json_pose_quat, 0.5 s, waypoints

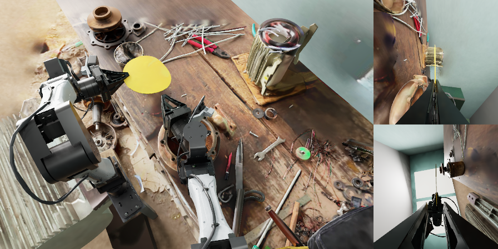R 254 343 201, 11 99 -3, -15 -1 -99, 31. L 202 496 202, 98 -8 -15, 15 1 99, 4. Camera 87 4 803, 26 36 -90, 81 -58 0
{"right": {"position": [0.254, 0.343, 0.201], "rotation": [0.697, -0.710, 0.096, 0.014], "gripper": 0.031}, "left": {"position": [0.202, 0.496, 0.202], "rotation": [0.485, 0.552, 0.521, 0.434], "gripper": 0.004}}

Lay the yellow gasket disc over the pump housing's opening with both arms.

{"right": {"gripper": 0.032}, "left": {"position": [0.202, 0.496, 0.205], "rotation": [0.485, 0.552, 0.516, 0.442], "gripper": 0.000}}
